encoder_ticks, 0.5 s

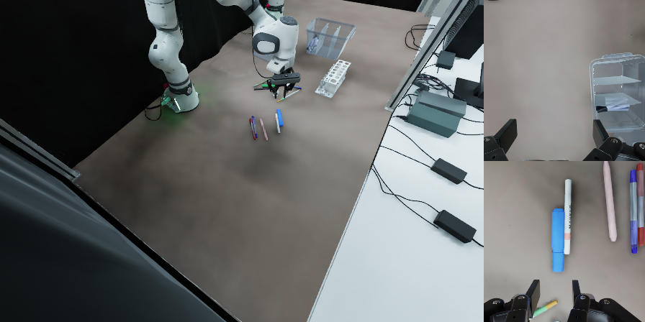R joints 26 11 -3 -131 0 141 75, 489 -322 118, 0 0 -100, -81 -59 0, 41. L joints 5 -1 -9 -90 4 88 1, 550 524 478, -1 7 -100, -7 -99 -7, 88. Camera 854 -1146 862, -34 44 -83, 83 55 -6
2346,2169,2012,561,2050,3653,2903,41,2106,2038,1951,1028,2096,3054,2061,88

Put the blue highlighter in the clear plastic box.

2349,2201,2011,570,2050,3675,2905,41,2106,2038,1951,1028,2096,3054,2061,88
